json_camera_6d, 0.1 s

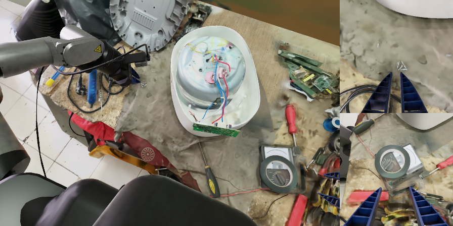R 454 212 600, -51 1 86, 47 -83 29, 54. L -130 -133 822, 42 23 88, 17 93 -32, 16. Camera 769, 0 -33 -95
{"right": {"position": [0.454, 0.212, 0.600], "rotation": [-0.719, -0.556, -0.417, 0.475, -0.831, 0.290], "gripper": 0.054}, "left": {"position": [-0.130, -0.133, 0.822], "rotation": [0.891, -0.288, -0.351, 0.173, 0.930, -0.323], "gripper": 0.016}}

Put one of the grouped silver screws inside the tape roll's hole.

{"right": {"position": [0.454, 0.212, 0.600], "rotation": [-0.720, -0.554, -0.417, 0.473, -0.833, 0.288], "gripper": 0.055}, "left": {"position": [-0.114, -0.132, 0.831], "rotation": [0.903, -0.199, -0.381, 0.070, 0.942, -0.328], "gripper": 0.015}}
